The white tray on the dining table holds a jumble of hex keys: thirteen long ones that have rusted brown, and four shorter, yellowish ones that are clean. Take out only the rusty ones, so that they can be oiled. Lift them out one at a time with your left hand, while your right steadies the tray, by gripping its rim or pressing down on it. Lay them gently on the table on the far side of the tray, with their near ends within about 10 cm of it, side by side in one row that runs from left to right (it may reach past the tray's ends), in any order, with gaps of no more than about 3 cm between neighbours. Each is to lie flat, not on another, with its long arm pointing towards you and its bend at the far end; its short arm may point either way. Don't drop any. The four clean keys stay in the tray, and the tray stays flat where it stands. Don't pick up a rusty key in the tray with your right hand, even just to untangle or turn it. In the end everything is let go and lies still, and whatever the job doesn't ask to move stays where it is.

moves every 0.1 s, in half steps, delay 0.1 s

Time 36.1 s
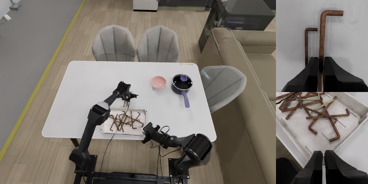C555 R507750336453572550573500569002 L476759404506599514600495493006

L509482491
L509478491
L509476491
L509476491
L509476491
L507476492
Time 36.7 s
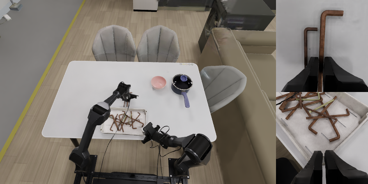C555 R507750336453572550573500569002 L477760404506599514600495493006

L506478495
L504480498
L500488500
L497496499
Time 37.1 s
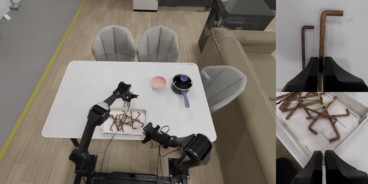C555 R507750336453572550573500569002 L478758403508599515599493492006

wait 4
L498508501
L499516503
L499520503
L500522504
L500522504
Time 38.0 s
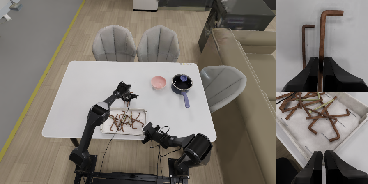C555 R507750336453572550573500569002 L478758403508599515600494493006

L500522504
L500520504
L500516504
L500514504500498500514
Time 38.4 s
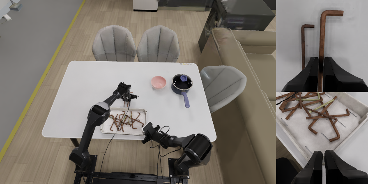C555 R507750336453572550573500569002 L478759403508599515600493493006

L500514504500498500508
L500514504
L500512504
L500508504
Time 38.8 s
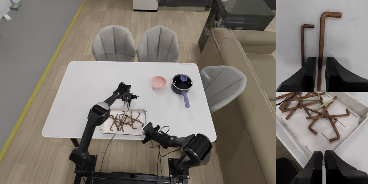C555 R507750336453572550573500569002 L478760403508599515600493493014

L501504502
L501504502
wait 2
L498470496498498501506
L498436490498494501506
